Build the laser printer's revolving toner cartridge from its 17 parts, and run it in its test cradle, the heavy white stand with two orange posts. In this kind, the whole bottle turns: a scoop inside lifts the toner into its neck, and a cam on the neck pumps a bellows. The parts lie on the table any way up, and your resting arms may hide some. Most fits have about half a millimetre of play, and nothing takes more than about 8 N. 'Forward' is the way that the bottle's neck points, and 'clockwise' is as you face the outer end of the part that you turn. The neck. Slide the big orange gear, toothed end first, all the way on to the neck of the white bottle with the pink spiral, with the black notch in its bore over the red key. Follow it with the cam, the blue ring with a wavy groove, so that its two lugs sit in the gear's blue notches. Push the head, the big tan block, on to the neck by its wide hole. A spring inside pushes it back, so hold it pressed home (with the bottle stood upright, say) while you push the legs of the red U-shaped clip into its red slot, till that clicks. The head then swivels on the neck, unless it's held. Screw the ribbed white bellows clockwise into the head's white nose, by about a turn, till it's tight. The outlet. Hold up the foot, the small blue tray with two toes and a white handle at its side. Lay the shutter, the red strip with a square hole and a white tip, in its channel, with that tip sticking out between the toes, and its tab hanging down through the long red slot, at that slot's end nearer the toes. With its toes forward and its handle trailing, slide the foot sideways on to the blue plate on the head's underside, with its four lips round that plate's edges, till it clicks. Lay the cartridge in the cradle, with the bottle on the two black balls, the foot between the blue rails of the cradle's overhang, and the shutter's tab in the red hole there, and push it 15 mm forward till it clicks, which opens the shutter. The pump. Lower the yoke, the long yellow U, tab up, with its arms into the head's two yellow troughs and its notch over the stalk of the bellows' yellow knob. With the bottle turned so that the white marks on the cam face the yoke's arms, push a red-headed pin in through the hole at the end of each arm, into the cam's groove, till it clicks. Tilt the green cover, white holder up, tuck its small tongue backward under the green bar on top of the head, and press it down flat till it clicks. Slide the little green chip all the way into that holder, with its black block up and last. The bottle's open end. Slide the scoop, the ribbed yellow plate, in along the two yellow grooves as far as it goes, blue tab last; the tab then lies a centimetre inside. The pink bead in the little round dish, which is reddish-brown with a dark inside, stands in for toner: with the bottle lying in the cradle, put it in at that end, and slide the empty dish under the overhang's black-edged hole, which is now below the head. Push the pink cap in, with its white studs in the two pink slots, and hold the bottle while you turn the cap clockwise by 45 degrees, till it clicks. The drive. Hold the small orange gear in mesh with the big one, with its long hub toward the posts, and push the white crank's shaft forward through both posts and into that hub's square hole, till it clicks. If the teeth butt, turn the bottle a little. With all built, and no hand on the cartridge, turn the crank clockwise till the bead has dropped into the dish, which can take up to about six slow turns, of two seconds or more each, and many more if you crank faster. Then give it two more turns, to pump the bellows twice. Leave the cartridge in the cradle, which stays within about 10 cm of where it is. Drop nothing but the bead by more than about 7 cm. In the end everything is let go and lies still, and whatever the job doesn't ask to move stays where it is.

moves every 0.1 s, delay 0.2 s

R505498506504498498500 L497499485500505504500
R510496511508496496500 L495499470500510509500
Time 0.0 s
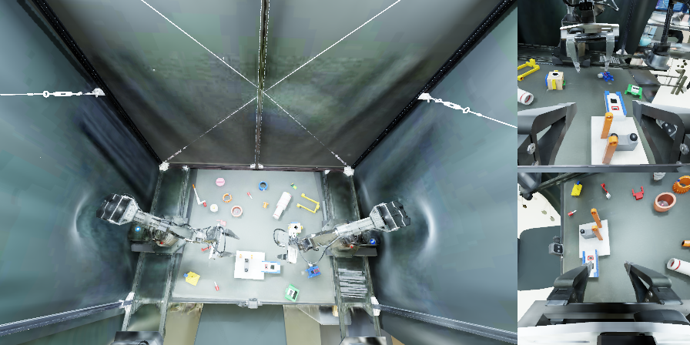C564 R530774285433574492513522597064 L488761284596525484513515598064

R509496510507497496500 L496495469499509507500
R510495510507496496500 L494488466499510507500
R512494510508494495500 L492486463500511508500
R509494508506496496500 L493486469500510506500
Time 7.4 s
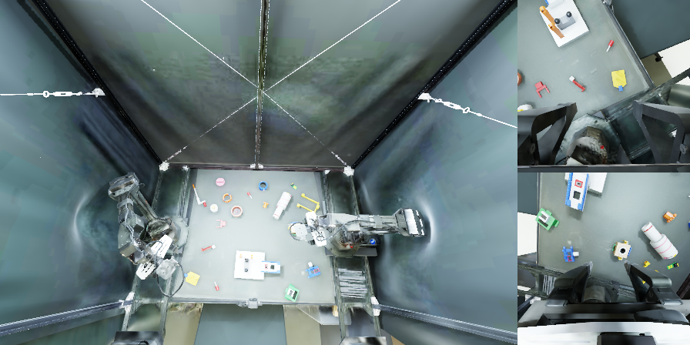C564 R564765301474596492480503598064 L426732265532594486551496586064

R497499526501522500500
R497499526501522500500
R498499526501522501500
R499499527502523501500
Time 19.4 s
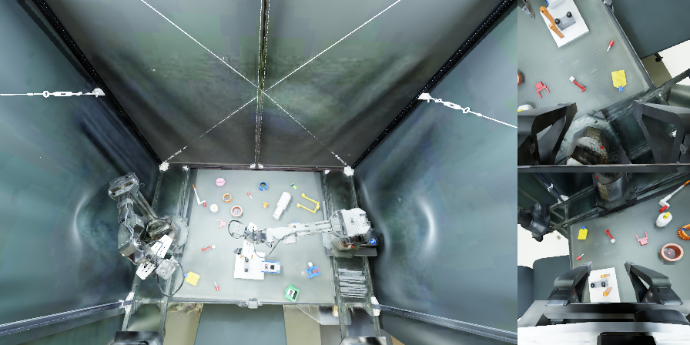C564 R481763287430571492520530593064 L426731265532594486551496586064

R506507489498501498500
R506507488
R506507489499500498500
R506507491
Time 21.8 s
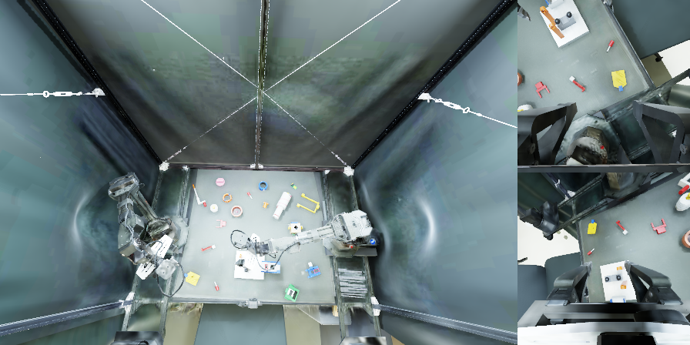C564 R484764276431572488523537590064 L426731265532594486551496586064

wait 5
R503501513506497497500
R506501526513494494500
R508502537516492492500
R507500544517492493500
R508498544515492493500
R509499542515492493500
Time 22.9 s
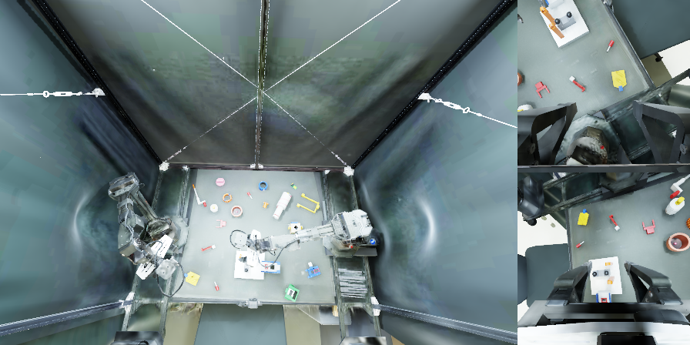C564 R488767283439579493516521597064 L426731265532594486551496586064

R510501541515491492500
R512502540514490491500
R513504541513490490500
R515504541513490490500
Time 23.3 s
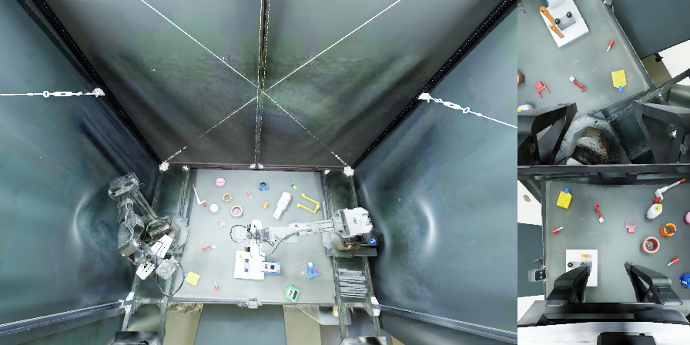C564 R492769295448586502503500600064 L426731265532594486551496586064

R516505540512490490500
R518507539512489489500
R521510539511489487500
R524512539510488486500
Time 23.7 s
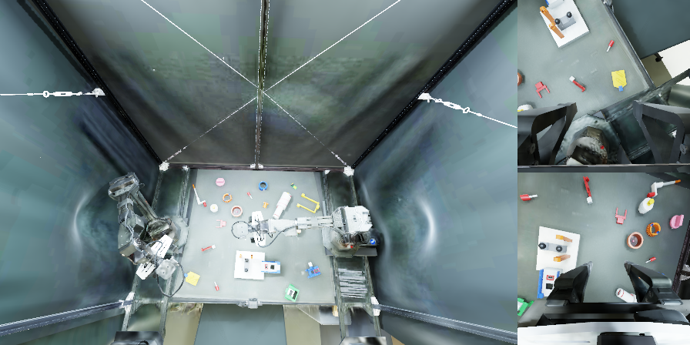C564 R498772307459591509487484598064 L426731265532594486551496586064

R525513538508488486500
R526515537508489485500
R528516535507489485500
R530518533506488484500
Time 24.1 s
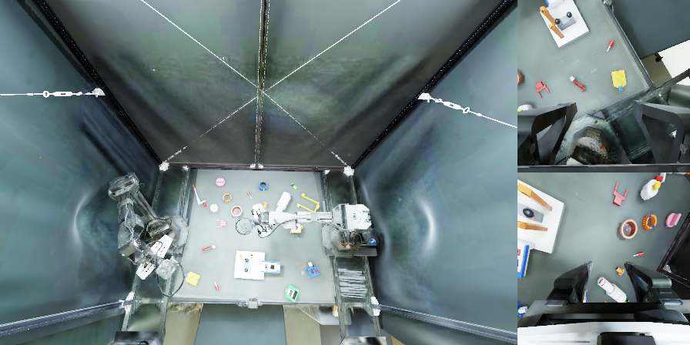C564 R505776318471595515466475591064 L426731265532594486551496586064

R531519533505487484500
R531520532504488483500
R533520531503488483500
R534522529502488482500
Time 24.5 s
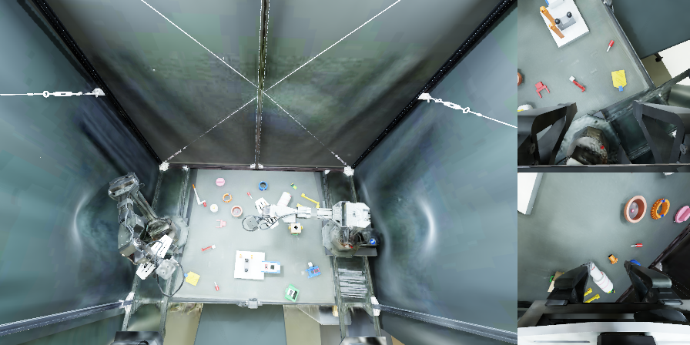C564 R514781328484597519446475581064 L426731265532594486551496586064

R535524528500487482500
R536524527499487482500
R525518518499493488500
R524517515499494489500
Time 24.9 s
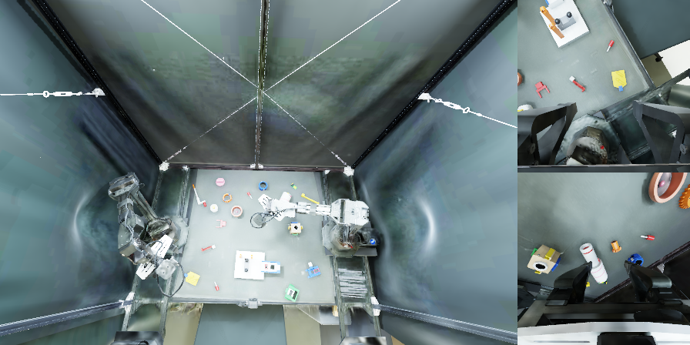C564 R525787337499598521428485568064 L426731265532594486551496586064

R524518513498493488500
R525519514498493488500
R519514511498497491500
R516513509498497493500
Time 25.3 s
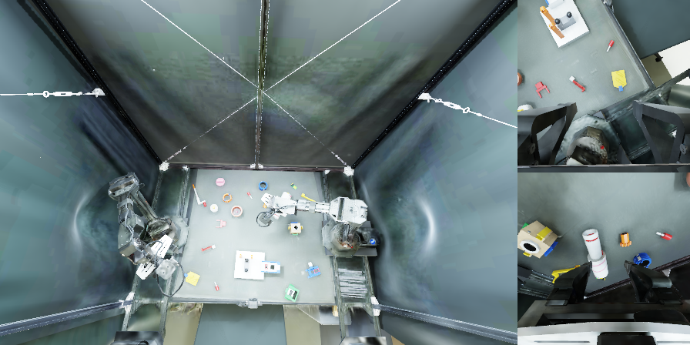C564 R532792341508597521420494560064 L426731265532594486551496586064

R516513508498497493500
R517513508498497493500
R515513507498498493500
R514512506498498494500
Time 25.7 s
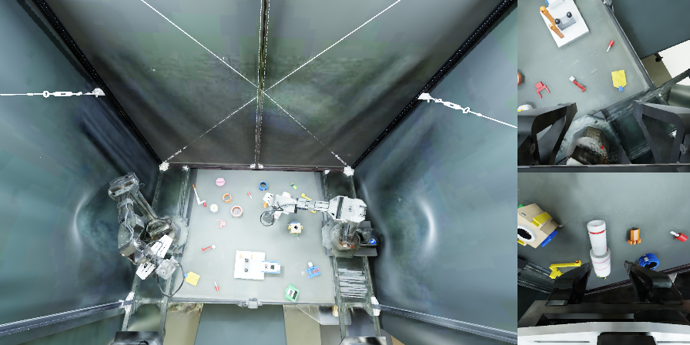C564 R537795343513597520416500555064 L426731265532594486551496586064

R513511505498498494500
R513511506498498494500
R513511506498499494500
R512510505498500495500
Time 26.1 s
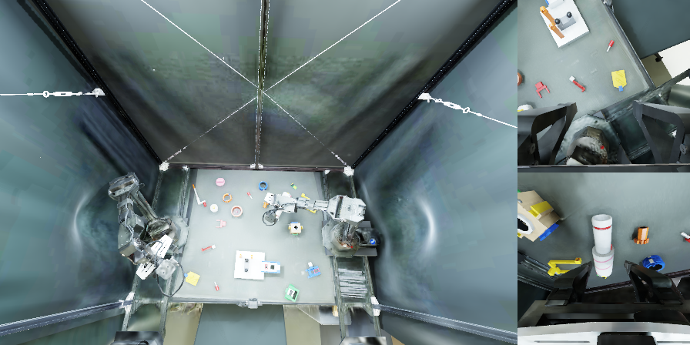C564 R539797344517597520414504551064 L426731265532594486551496586064

R510508503498500496500
R508506503499500497500
R507506503499501497500
R506505502499501497500
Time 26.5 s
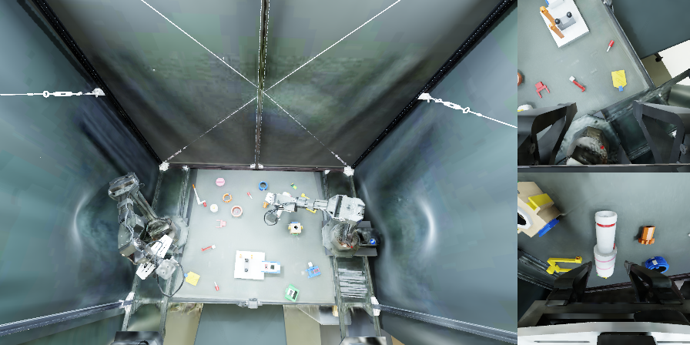C564 R541798345518596520413506549064 L426731265532594486551496586064

R506505502499502497500
R506505502499502497500
R506506502499501498500
R505506502
R505505502499501498500
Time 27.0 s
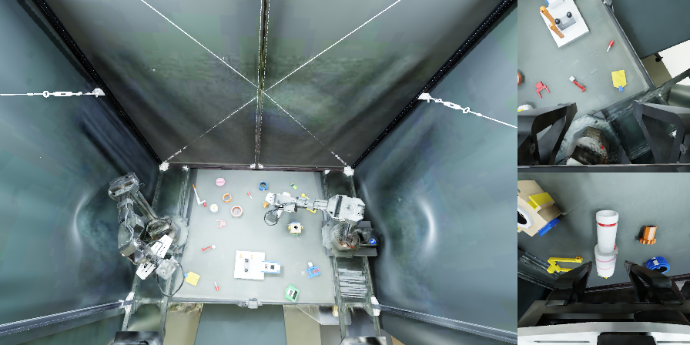C564 R541798345519596520413507549064 L426731265532594486551496586064

R505505502499501497500
R505505502499501497500
R505505503499502498500
R505504503
R505504503
R505504503
R505504502
R505504502
R505504502
R505504502
R505504502
R504504502
R503504501
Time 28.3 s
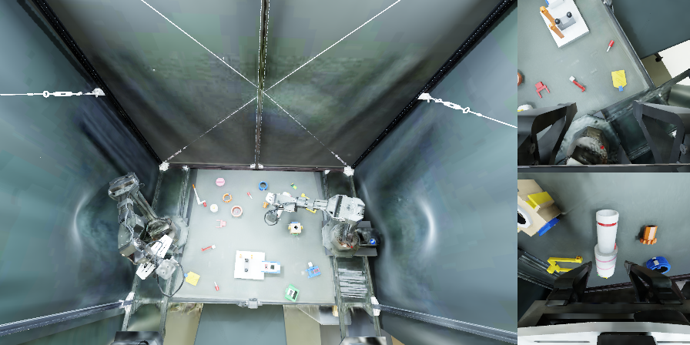C564 R542798345519596520413507550064 L426731265532594486551496586064

R502502500
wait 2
R503506500502500505500
R505511501505499510500
R505511503508499515500
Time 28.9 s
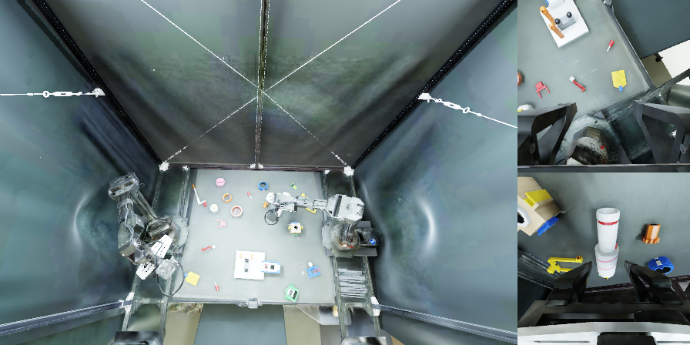C564 R543800346520596519414508550064 L426731265532594486551496586064

R504510504508499516500
R502511504505500510500
R501510504502500505500
R501509504
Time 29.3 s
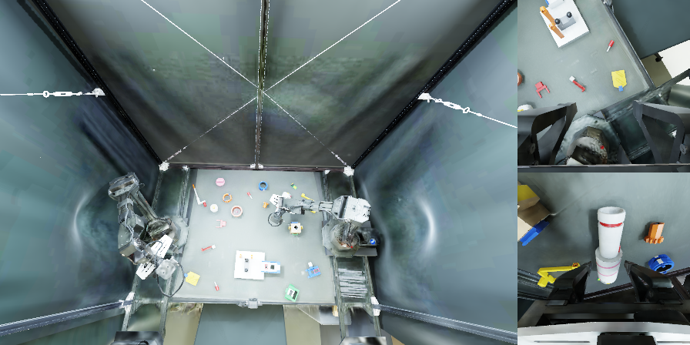C564 R544804347506596527414491550064 L426731265532594486551496586064

R501507503
R501508502
R500508503
R501510502
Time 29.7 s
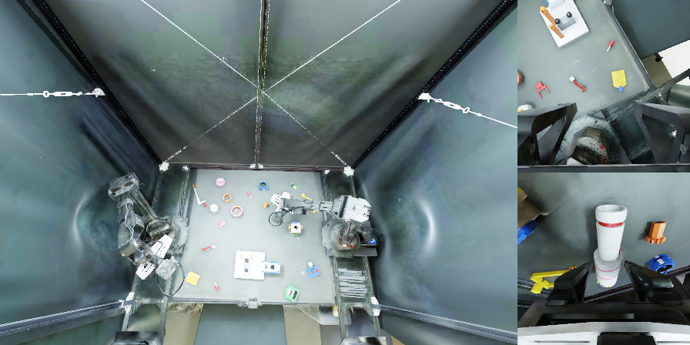C564 R544806348503596528414488549064 L426731265532594486551496586064

R501510503
R501507502
R501505501
R501502501
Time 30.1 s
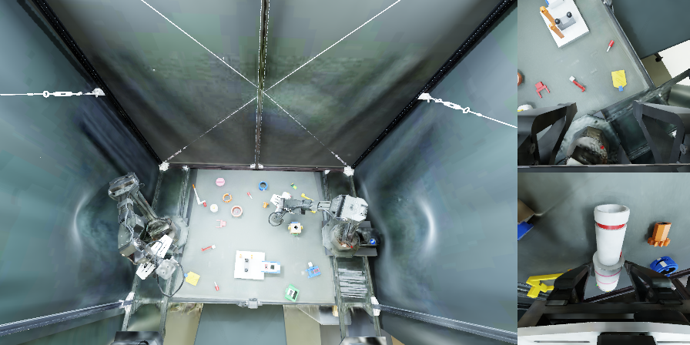C564 R544809349503596528414488549064 L426731265532594486551496586064

R501502500
R501502500
hold
hold
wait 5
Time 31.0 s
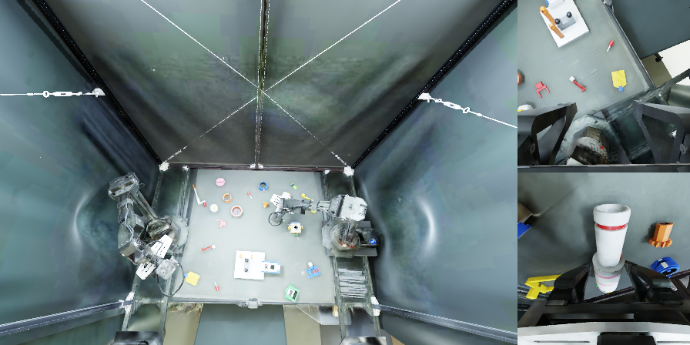C564 R544810349503596528414488550064 L426731265532594486551496586064

R501500500500500500478
R500500500500500500478
R500500500500500500487
R499499501500500500490
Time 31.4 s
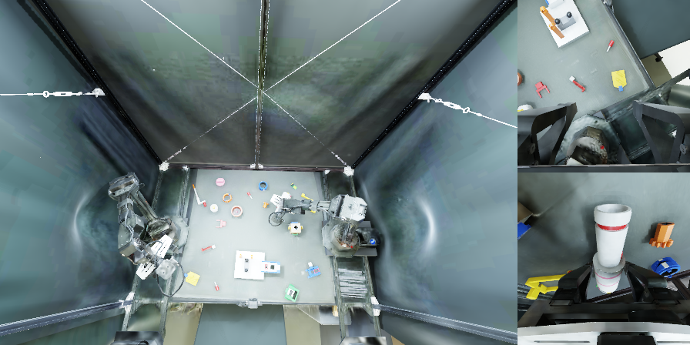C564 R544810349503596528414488550053 L426731265532594486551496586064

R499499501500500500490
R500500500500500500490
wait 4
R500486501
R499472501
R497462497496502497490
R491459493491504496490
